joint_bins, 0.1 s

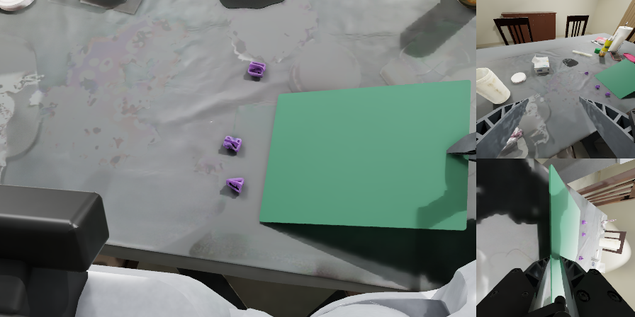R joints 19 -35 -87 -75 -58 -30 -61, 324 -313 86, 3 77 -64, 2 64 77, 11. L joints -1 56 5 -129 -62 25 -45, 247 397 296, 74 -31 -59, -38 -92 1, 82. Camera 14 -180 858, 33 21 -92, 13 -98 -17

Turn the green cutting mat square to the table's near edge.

121 127 131 133 129 130 126 0 128 128 128 128 128 128 128 255
